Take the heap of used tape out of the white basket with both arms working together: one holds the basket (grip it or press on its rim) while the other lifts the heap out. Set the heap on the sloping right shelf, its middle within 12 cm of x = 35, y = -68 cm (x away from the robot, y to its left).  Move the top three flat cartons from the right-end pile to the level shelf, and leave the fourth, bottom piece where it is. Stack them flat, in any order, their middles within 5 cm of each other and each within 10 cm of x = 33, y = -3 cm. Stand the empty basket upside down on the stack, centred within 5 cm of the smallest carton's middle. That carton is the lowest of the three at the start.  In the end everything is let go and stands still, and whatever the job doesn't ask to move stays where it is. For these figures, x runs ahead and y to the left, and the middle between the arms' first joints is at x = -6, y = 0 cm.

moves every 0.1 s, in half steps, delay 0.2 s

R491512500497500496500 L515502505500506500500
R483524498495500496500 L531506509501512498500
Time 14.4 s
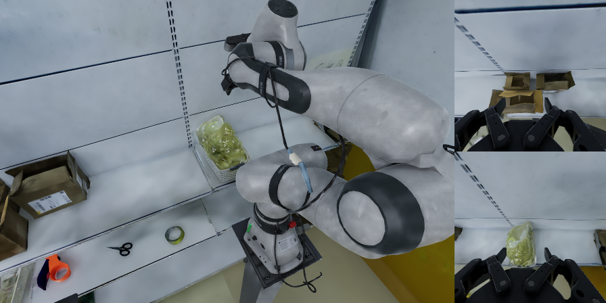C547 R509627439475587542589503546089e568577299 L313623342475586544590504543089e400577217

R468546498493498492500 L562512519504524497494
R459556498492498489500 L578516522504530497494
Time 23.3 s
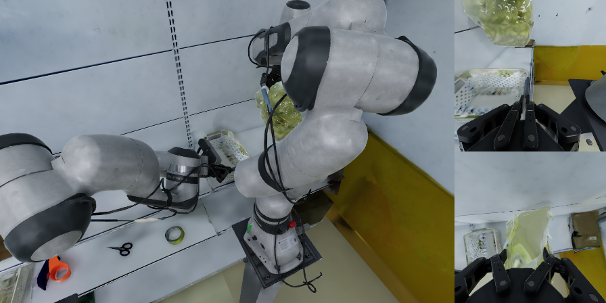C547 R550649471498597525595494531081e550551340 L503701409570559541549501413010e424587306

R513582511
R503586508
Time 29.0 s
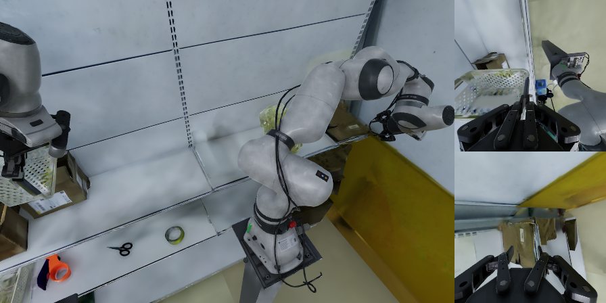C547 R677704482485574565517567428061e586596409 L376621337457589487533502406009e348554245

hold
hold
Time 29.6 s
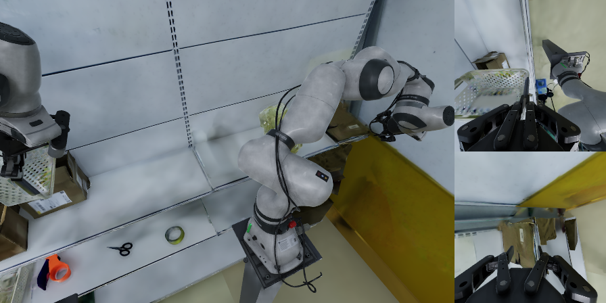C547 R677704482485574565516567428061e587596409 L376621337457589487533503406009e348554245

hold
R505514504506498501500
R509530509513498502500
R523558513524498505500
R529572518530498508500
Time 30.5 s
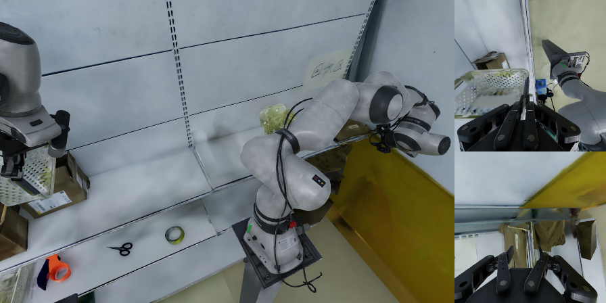C547 R681719485481558579514581443061e599612405 L376621337457589487533503406009e348554245

R500524531
R497522534
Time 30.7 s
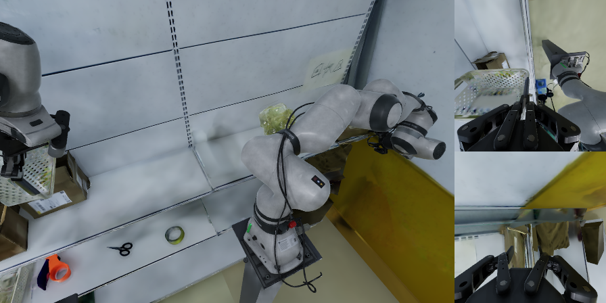C547 R682723489481555581513583446061e601618404 L376621337457589487533503406009e348554245

R496520531
R496518527
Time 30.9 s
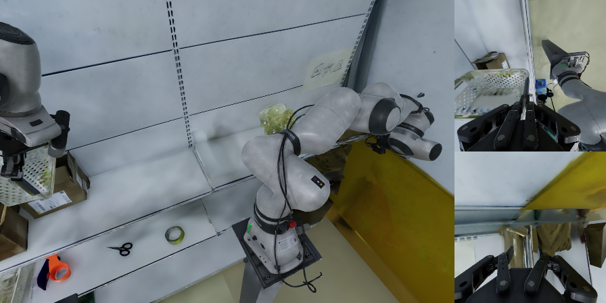C547 R681725492481554582513584448061e601621405 L376621337457589487533502406009e348554245

R500510513500500500460
R500504504500500500460
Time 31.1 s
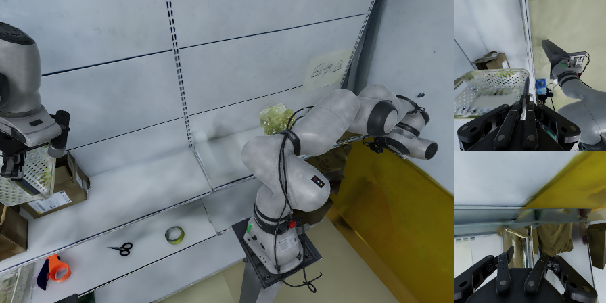C547 R681727495481554582513584448061e601623405 L376621337457589487533502406009e348554245

R502500501500500500460
R500500500500500500460
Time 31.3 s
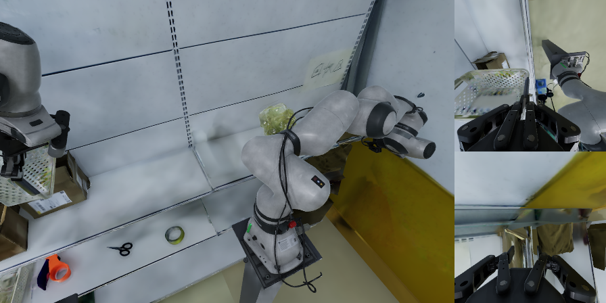C547 R680728496481554582513584448058e601625405 L376621337457589487533502406009e348554245

R499500502500498500461
R497502501500498500469
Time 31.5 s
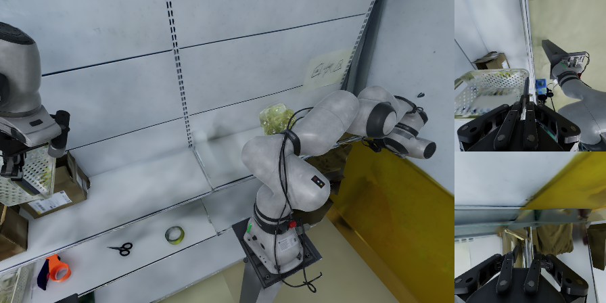C547 R681728496481554582513584447035e601625405 L376621337457589487533502406009e348554245

R499502502500500500469
R498502499499500502470
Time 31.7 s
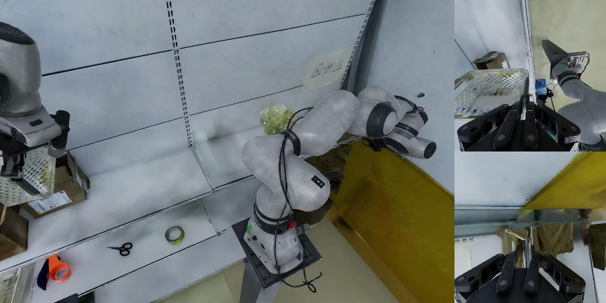C547 R681727496481554582513584448031e601625405 L376621337457589487533502406009e348554245

hold
hold
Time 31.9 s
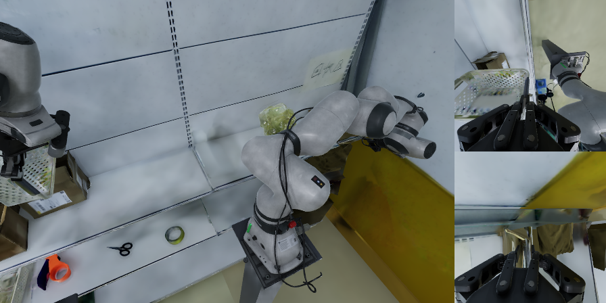C547 R681728496481554582513584448030e601625405 L376621337457589487533502406009e348554245

hold
hold
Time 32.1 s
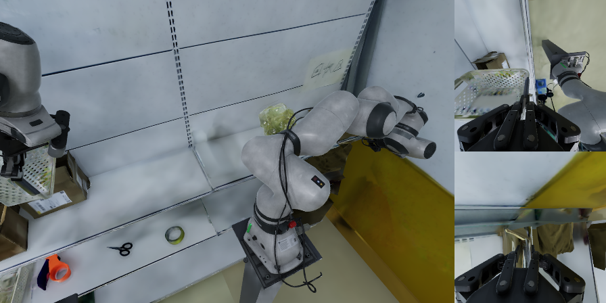C547 R681728496481554582513584448030e601625405 L376621337457589487533502406009e348554245

R503498493
R506494487
R516494463
R521494443
R519496443
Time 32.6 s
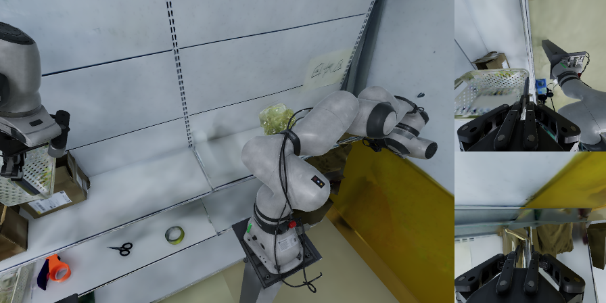C547 R681727494480554582513584447030e601625405 L376621337457589487533502406009e348554245

R511498459
R502500486
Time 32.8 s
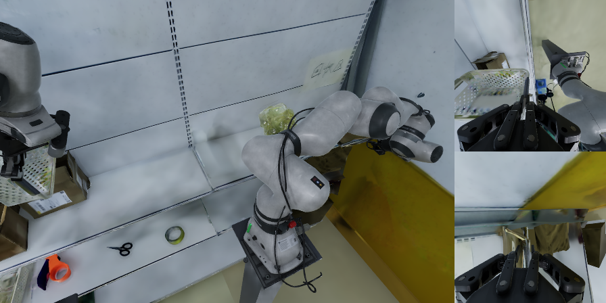C547 R684727488480554582513584447029e603624403 L376621337457589487533502406009e348554245

R500500496
hold
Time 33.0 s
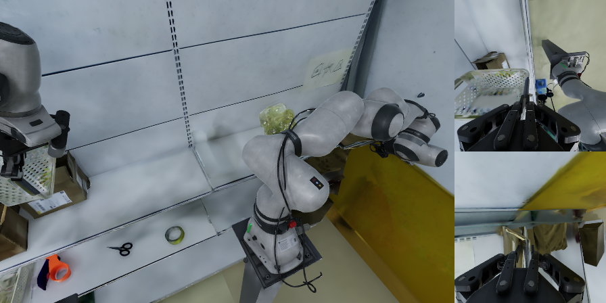C547 R685727485480554582513584448029e604623402 L376621337457589487533502406009e348554245

hold
R499502497501500498521
R499504497501500498521
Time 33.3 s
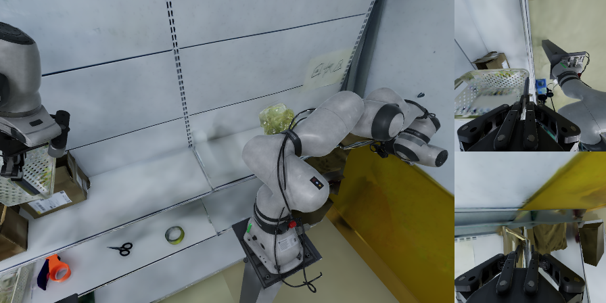C547 R685727485480554582513584448029e604623402 L376621337457589487533502406009e348554245

R495504502510500503521
R491498509522498506513
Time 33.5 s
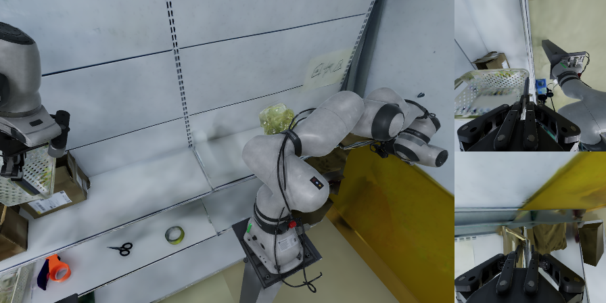C547 R685727484480554582513584447033e604623401 L376621337457589487533502406009e348554245

R488496512538498509500
R486496511548498512500
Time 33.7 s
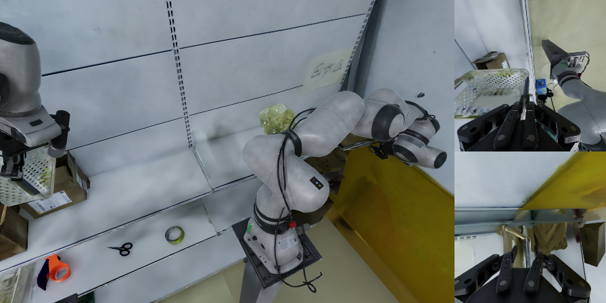C547 R684728485480553582513585449045e604623401 L376621337457589487533502406009e348554245

R482496514550498511500
R486498515544498510500
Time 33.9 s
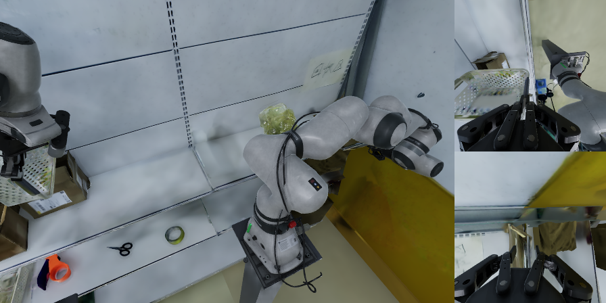C547 R682727486477538590509593463050e607629397 L376621337457589487533502406009e348554245

R490494515536498508500
R494492513530498506500
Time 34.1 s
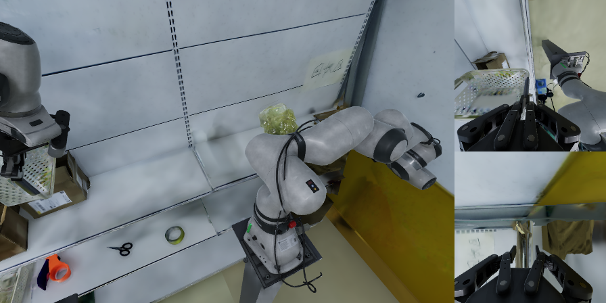C547 R680727486475524594506597476050e609634393 L376621337457589487533502406009e348554245

R499490506522500504500
R500492504516500503500
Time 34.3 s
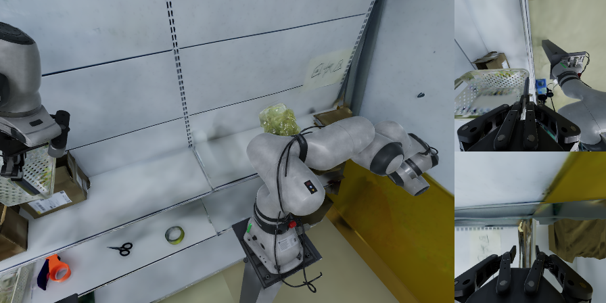C547 R677727488473509596502600492050e610645389 L376621337457589487533502406009e348554245

R503492504508500502460
R505492504504500502460
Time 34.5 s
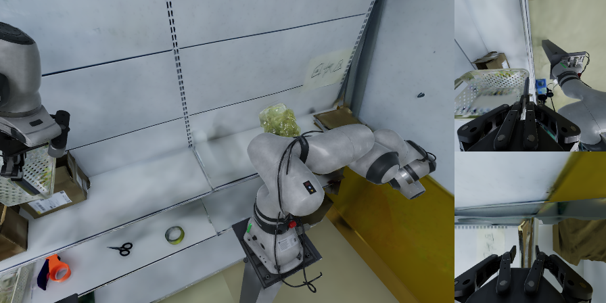C547 R677727488473502596501600498050e609651387 L376621337457589487533502406009e348554245

R506492501502502501460
R506492501502502501463
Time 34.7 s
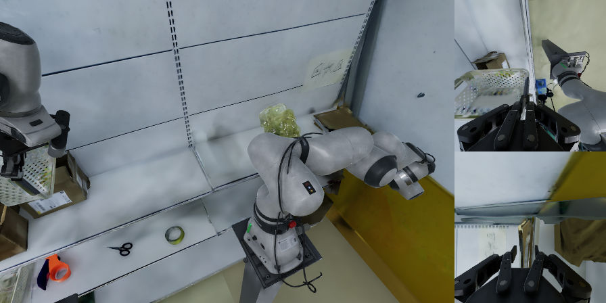C547 R676727489472500596500600500042e609653387 L376621337457589487533502406009e348554245

R504496500500502500472
R504498500501502498476
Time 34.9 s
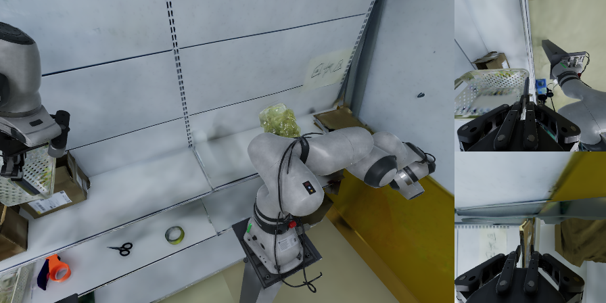C547 R677727489472500596500600500026e609653387 L376621337457589487533502406009e348554245

R504496502501500498477
R502496501502500501477
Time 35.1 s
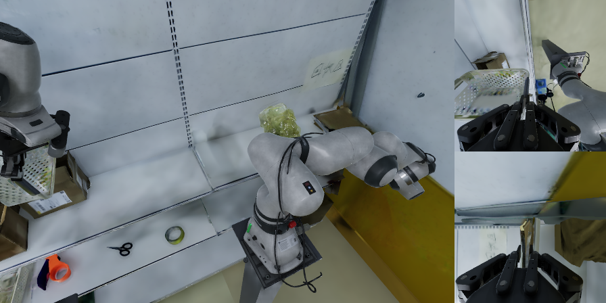C547 R677727489472500596500600500024e609653387 L376621337457589487533502406009e348554245

hold
hold
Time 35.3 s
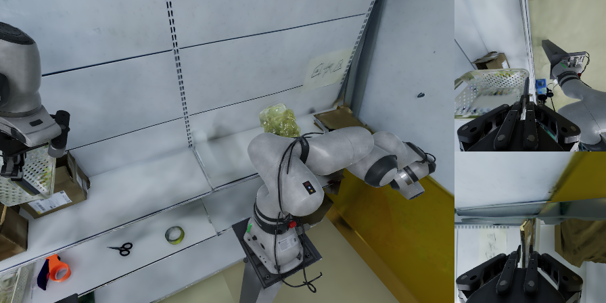C547 R677727489473500596501600500023e609653387 L376621337457589487533502406009e348554245

hold
hold
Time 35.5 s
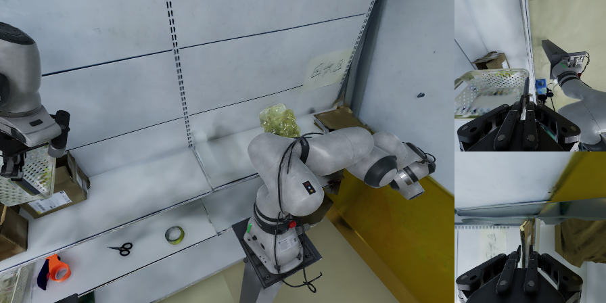C547 R677727489473500596500600501023e609653386 L376621337457589487533502406009e348554245

hold
hold
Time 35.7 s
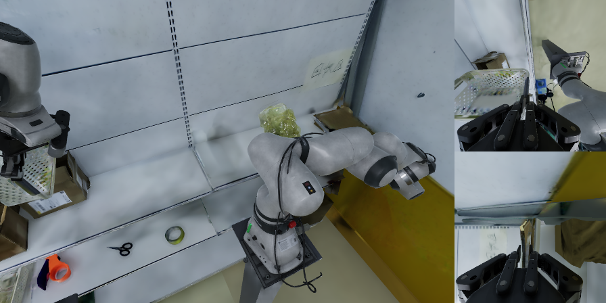C547 R677727489473499596500600501023e609653386 L376621337457589487533502406009e348554245

hold
R503484499
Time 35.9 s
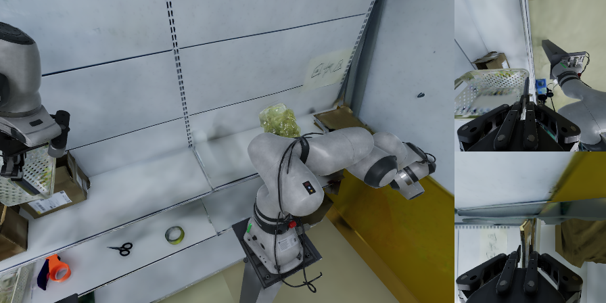C547 R677726489473499596500600501023e609653386 L376621337457589487533502406009e348554245

R503468499
R502434496
R498416495
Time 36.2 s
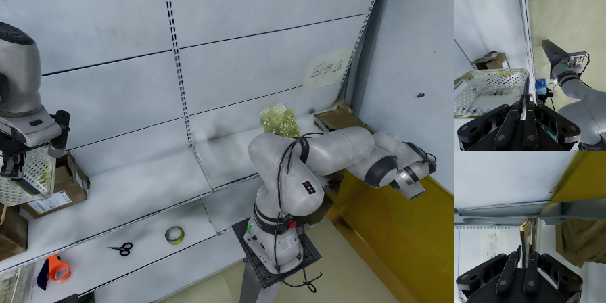C547 R677725489473499596500600501023e610651387 L376621337457589487533502406009e348554245

R491394491
R484384488
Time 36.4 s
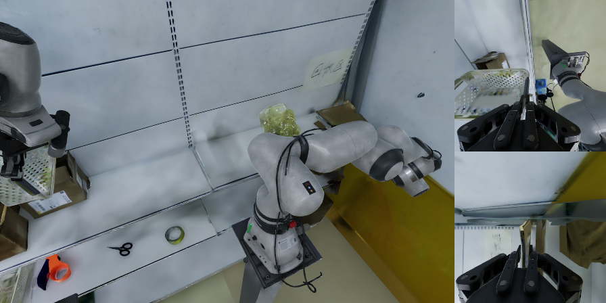C547 R678717488473498596500600502023e611642388 L376621337457589487533502406009e348554245

R470370479498496499490
R461364475498492499490
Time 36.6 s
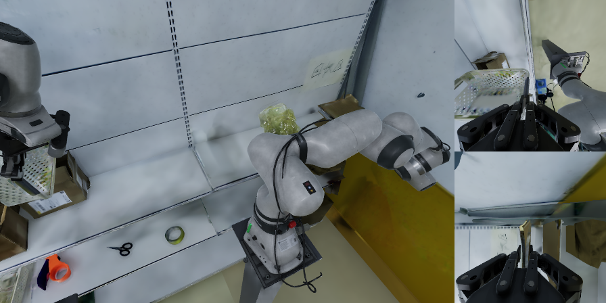C547 R678708488472499596500600501023e612633388 L376621337457589487533502406009e348554245

R456364472498492499490
R454370471497492501490
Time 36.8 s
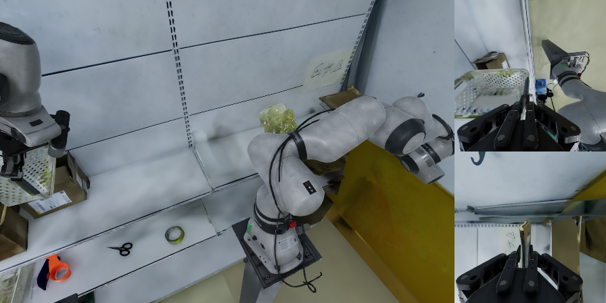C547 R675690486470499596500600501023e610614388 L376621337457589487533502406009e348554245

R439386466497488501490
R429398463498484499490
